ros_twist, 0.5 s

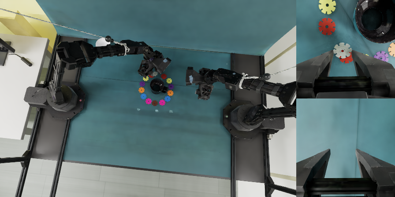R 125 -214 71, 0 21 -98, 100 0 0, 42. L 200 15 42, -19 -31 -93, -84 54 0, 31. Camera -217 17 1048, 26 2 -97, 11 -99 1

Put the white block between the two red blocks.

right_twist: {linear: {x: 0.000, y: 0.000, z: 0.000}, angular: {x: 0.00, y: 0.00, z: 0.00}}
right_gripper: {position: 0.041}
left_twist: {linear: {x: 0.008, y: -0.017, z: -0.025}, angular: {x: 0.00, y: 0.00, z: 0.00}}
left_gripper: {position: 0.027}
